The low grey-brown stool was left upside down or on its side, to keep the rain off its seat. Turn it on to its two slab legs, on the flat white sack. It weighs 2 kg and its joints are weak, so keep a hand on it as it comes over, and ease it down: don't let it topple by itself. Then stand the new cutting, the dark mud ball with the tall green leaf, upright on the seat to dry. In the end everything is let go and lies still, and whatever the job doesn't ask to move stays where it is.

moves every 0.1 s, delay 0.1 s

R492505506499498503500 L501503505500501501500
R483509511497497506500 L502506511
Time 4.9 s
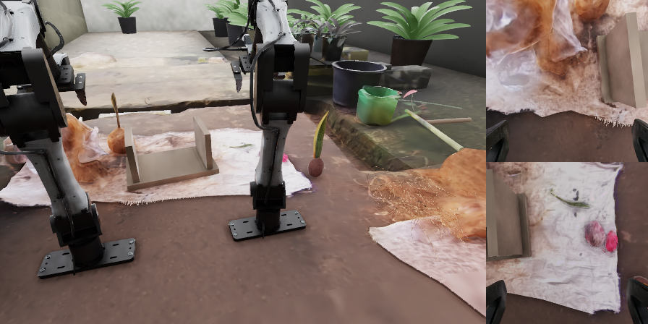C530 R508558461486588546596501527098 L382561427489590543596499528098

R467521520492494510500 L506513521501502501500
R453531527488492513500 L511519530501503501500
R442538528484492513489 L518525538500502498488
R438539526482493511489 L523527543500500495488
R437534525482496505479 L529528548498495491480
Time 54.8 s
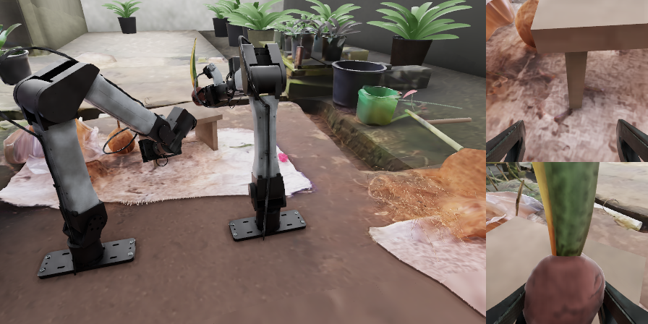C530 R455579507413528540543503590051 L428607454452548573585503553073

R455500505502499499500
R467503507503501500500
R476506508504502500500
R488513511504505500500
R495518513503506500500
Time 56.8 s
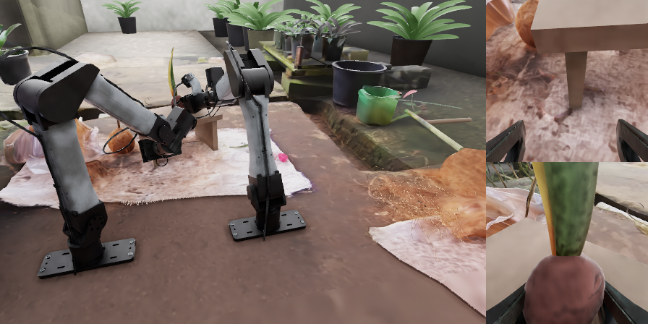C530 R438587506411526537538501592051 L428607454452548573585503553073

R501506500
R501506500
R501506500
R501505500
R501506500
R501505500
R501505500
R501505500
R501505500
R501505500
R501505500
R501505500
R501505500498500499539
R501504500499500499539
R500501498499499500523
R499490497502498502500
R499489497502498502500
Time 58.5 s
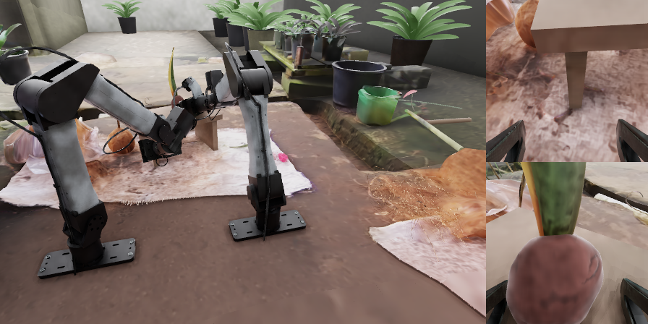C530 R439591507413530538541502591089 L428607454452548573585503553073

R499489497502498502500
R506486492502497502500
R513484487501496501500
R524483480499496500500
R531483480498497498500
R526484484
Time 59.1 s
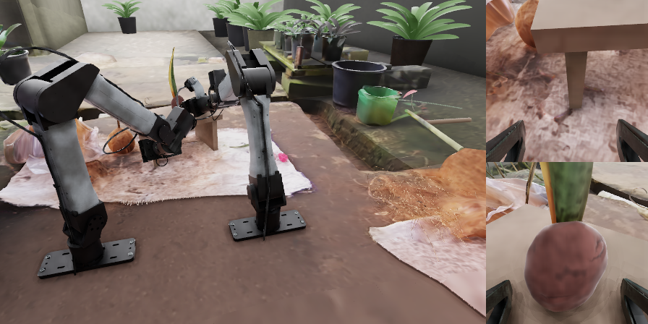C530 R443590504412532536539505592089 L428607454452548573585503553073

R528472485501498496500
R533463485502499493500
R525466487502498494500
R515469493504498497500
R503481495504497499500
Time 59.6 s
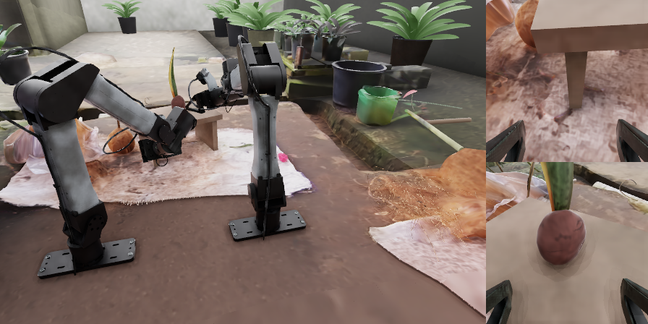C530 R455583500415538537541504591089 L428607454452548573585503553073

R498491495502497500500
R498489497503497500500
R497488498503498501500
R498487499504498501500
R498487500504499501500
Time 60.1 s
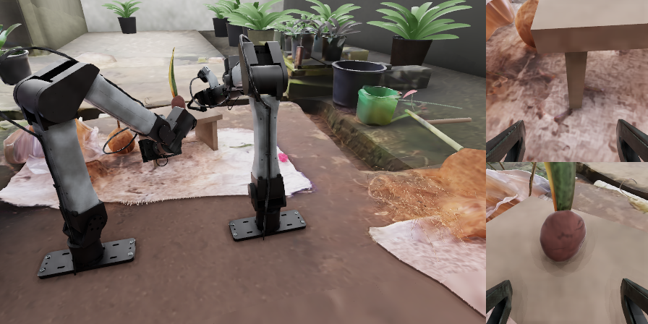C530 R456582499415539535540504592089 L428607454452548573585503553073

R498489500503499501500
R499491500
R499495499
hold
hold
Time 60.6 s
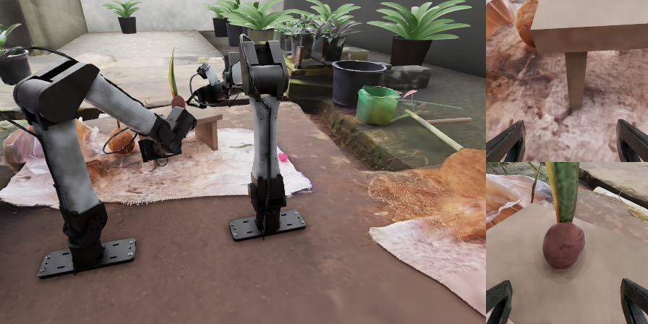C530 R456579499414537536539502592089 L428607454452548573585503553073

R499502500
hold
R500502500
hold
hold
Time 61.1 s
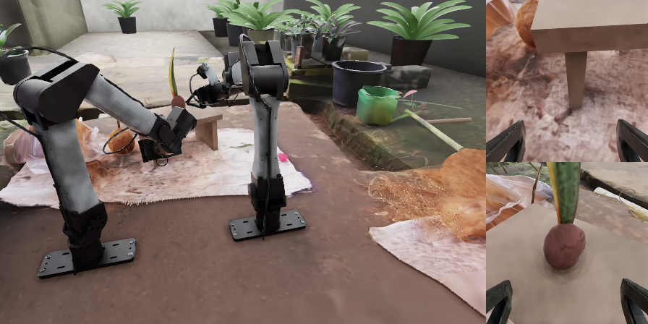C530 R456579499414537536539502592089 L428607454452548573585503553073

hold
hold
hold
hold
hold
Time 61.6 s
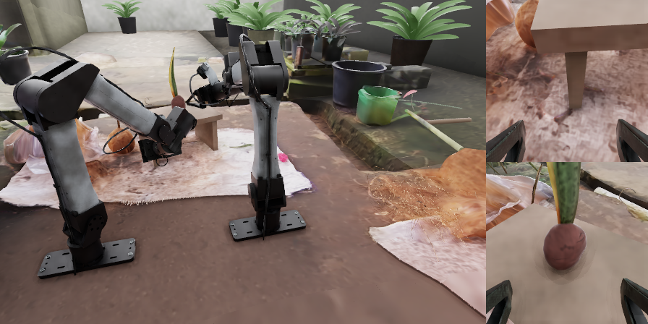C530 R456579499414537536539502592089 L428607454452548573585503553073

hold
hold
hold
hold
hold
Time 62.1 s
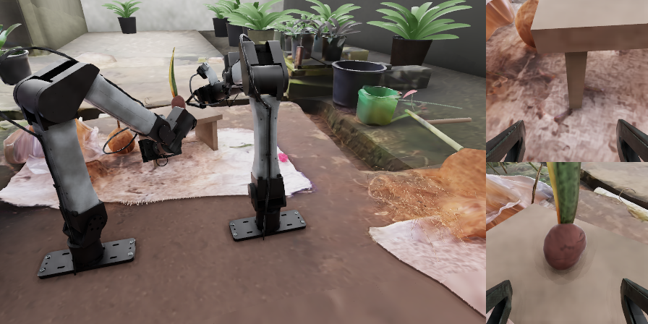C530 R456579499414537536539502592089 L428607454452548573585503553073

done
